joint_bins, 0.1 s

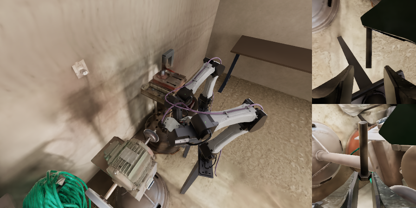R joints 50 95 61 -13 -42 -84, 212 177 1142, -18 83 -53, 55 53 64, 14. L joints 28 61 61 -77 35 39, 179 215 1192, 44 -42 -80, -34 -90 28, 33. Camera 223 581 1834, 14 -66 -73, -98 -21 0

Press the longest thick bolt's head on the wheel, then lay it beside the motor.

128 128 128 128 128 128 0 128 128 128 128 128 128 95
